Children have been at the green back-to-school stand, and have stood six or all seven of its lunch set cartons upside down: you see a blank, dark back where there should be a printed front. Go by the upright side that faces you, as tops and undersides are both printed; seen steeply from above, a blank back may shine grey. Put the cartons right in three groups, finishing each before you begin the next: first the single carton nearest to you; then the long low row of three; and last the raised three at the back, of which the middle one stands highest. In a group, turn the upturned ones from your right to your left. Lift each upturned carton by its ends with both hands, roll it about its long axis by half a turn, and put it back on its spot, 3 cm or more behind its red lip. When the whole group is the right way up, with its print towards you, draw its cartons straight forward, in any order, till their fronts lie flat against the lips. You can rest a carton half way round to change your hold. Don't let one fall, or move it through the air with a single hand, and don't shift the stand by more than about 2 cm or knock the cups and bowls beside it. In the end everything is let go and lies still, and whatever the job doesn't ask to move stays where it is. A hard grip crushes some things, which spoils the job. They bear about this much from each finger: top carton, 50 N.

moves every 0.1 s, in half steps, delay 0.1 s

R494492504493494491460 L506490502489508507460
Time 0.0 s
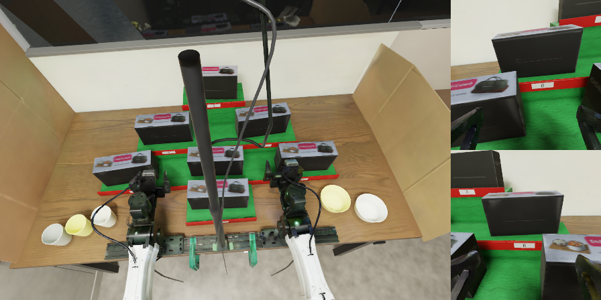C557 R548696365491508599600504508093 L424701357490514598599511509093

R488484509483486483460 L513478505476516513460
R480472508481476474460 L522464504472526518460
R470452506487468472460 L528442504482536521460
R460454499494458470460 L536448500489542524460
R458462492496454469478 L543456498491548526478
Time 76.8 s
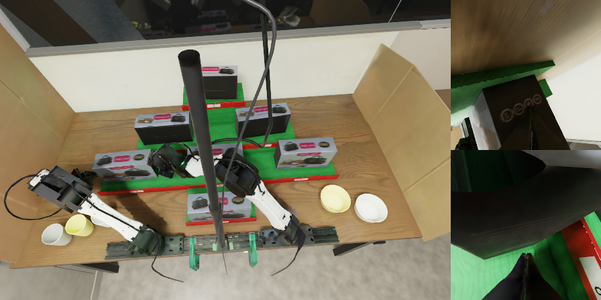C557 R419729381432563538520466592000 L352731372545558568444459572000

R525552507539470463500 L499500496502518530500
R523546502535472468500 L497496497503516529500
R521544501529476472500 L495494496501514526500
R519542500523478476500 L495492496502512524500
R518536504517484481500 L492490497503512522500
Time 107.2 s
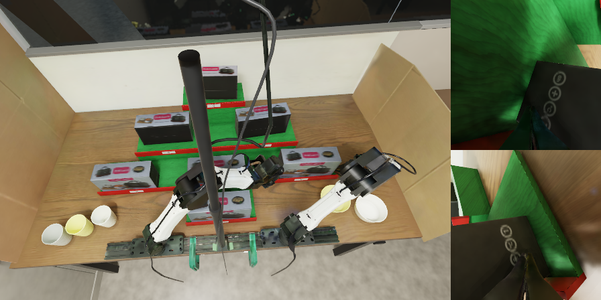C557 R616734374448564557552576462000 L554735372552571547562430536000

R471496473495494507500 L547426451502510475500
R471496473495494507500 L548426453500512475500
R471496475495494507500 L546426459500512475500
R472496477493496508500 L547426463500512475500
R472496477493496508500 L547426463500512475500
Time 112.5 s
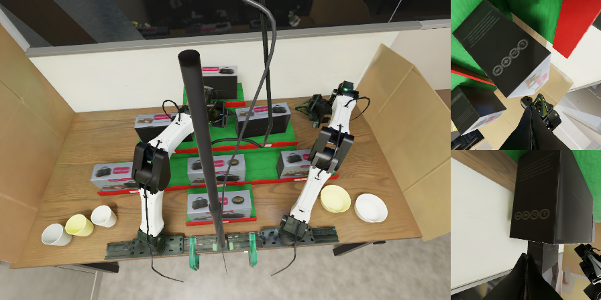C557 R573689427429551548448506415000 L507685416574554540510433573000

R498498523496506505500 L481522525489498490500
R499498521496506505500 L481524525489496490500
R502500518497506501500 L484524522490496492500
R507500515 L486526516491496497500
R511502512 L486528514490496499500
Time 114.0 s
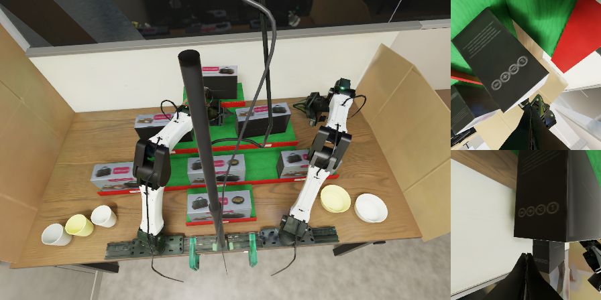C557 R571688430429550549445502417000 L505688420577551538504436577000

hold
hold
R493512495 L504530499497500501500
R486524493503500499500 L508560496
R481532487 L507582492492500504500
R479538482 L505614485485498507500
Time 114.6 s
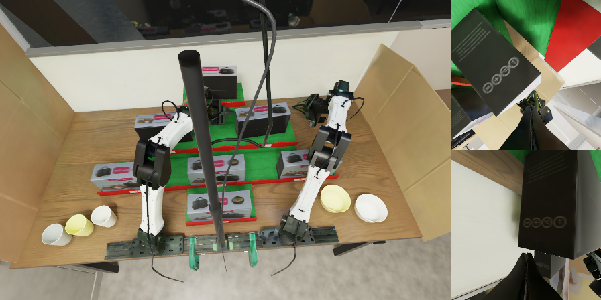C557 R572696431429551549444502417000 L505690422578548540503433574000

R477534486 L509622486485498507500
R477538486 L508618488487498506500
R480542484 L505602487489496507500
R482538485497500501500 L503588486489496507500
R486532486496500501500 L503570486491496507500
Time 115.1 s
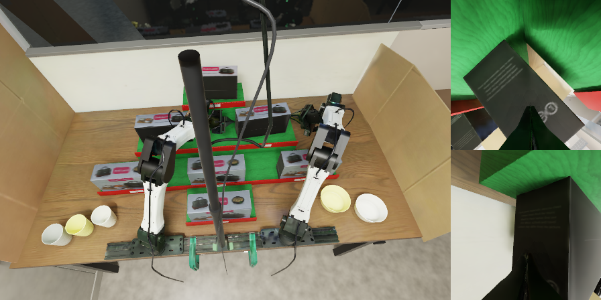C557 R570708431430551550444503417000 L505705423577550540503435576000

R485532488 L505562485492498506500
R476514489497496503500 L514540477494502504500
R469498487497494508500 L523518470496508501500
R462488489500490511500 L533500467498512499500
R458480487502490513500 L540486463501514496500
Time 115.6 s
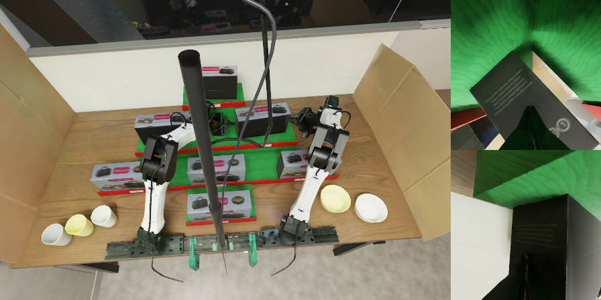C557 R568711430429551549444503417000 L506709423577550540503435576000

R464482487502492511500 L535488468501512496500
R466482488502492511500 L526490473501510498500
R466482488500492511500 L526490473501510498500
R466482488500492511500 L526490473501510498500
R466482488502492511500 L526490473501510498500
R466482488502492511500 L526490473501510498500
R455476488503488516500 L536482470502514494500
R444470491504486518500 L546474465503516492500
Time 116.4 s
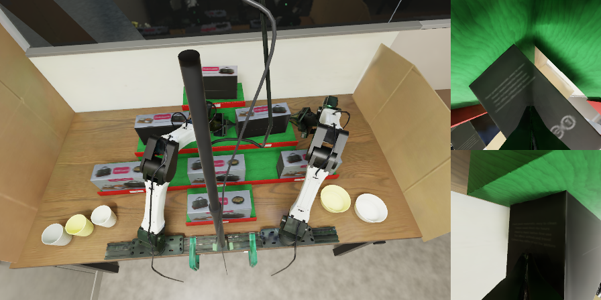C557 R568711430428550549445502417000 L507709422578549539503435576000

R445452493510484519500 L547452468508518490500
R443434495514484520500 L547430470511520487500
R443410493521482520500 L545406467515522486500
R445386489525480519500 L544382467521524484500
R433364474533470522500 L544372448528532482500
R433366479533472520500 L546374453530532481500
R419354476544464520500 L546378436533538480500
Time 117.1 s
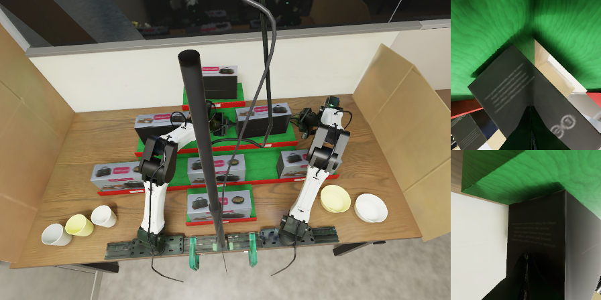C557 R568708428426548547446499416000 L507705421580548537505434575000

R418370480540466518500 L545408438525534483500
R416374481542466519500 L545432431520536486500
R413378469546464519500 L542440424524540485500
R416380473543466522500 L542450428519536488500
R418382480541470521500 L543452437515532488500
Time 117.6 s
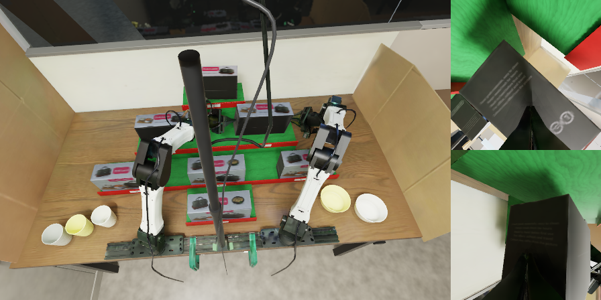C557 R567704423422545544454505412000 L506695417585539536507424565000

R418386473543470524500 L543448432519534488500
R413386463543468524500 L539448427524538487500
R415388466540470525500 L538452429521536488500
R416394466541470523500 L537452430523534489500
R419402465539470522500 L537458430521534488500
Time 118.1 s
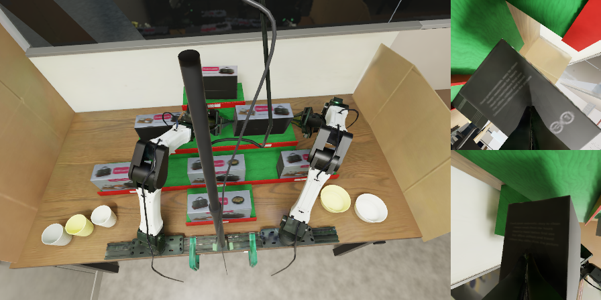C557 R565700419419542541461513409000 L505692413588534533509419558000

R420406468539472520500 L537460430520534490500
R424408475542474519500 L538462433520532490500
R425410478540476518500 L538462433519532490500
R426412476536478519500 L538462435518532491500
R428414477536480519500 L536462434518532491500
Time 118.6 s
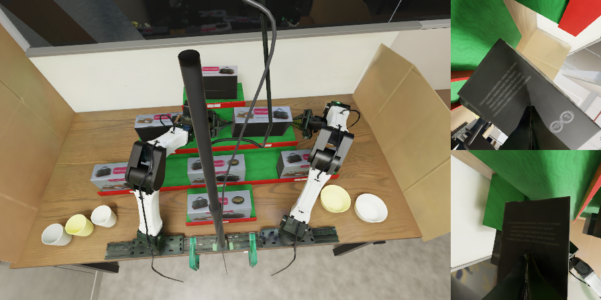C557 R563699414415538537469521407000 L503691410591529529511415551000

R429414479531482520500 L537464437516530491500
R431414484566472504500 L540468442551536501500
R434416489602460487500 L541472449586542514500
R435416492629452476500 L542474453615548522500
R435418492642446470500 L541474455629550524500
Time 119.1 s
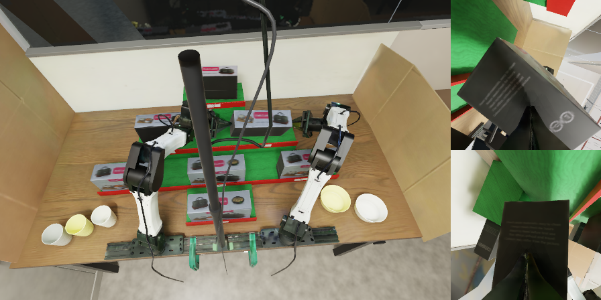C557 R563699412415537537486551415000 L503689408593527527521405522000

R435418492650444466500 L541474455637552527500
R436418494652444465500 L541474457641552528500
R436418494655444463500 L542474458643552527500
R436420494655444463500 L542472460643552527500
R436422494656442462500 L542472460643552527500
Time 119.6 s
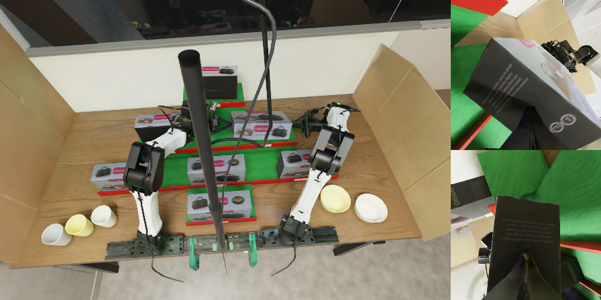C557 R563698412414536537530593479000 L503690407593527526537425445000

R436424494656442462500 L542470460645552528500
R438424495656444460500 L542470460645552528500
R438426495656444460500 L542470460645552528500
R438426495656444462500 L542470460645552528500
R438426495656444460500 L542470460645552528500
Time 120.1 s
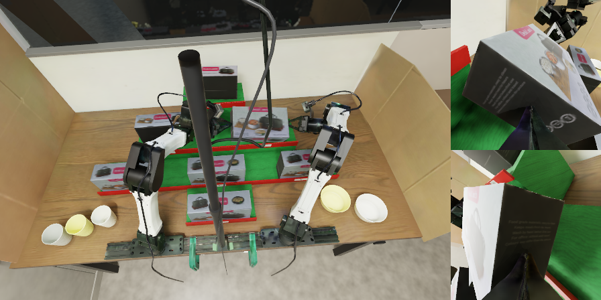C557 R563699412414535537551567554000 L503690407593526527530490405000

R440426496656444460500 L542468458645552528500
R438426495654444459500 L542468458645552528500
R439426493617456475500 L542468458608542519500
R437426493579468492500 L542470458569532509500
R437426493547478504500 L542472458537526503500
